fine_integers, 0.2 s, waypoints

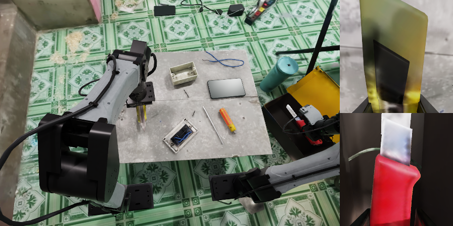R 181 -582 -94, 12 -16 -98, 40 -90 19, 35. L 310 118 53, -2 0 -100, 7 -100 0, 35. Camera 79 64 668, 29 -7 -95, -10 -99 4
18121,-58194,-9399,28929,6192,1277,3542,31038,11807,5327,-31362,-1104,292,3451

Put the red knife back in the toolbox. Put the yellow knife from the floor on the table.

18220,-60117,-11172,28591,6396,1588,0,32629,8746,4992,-31402,-712,-94,0
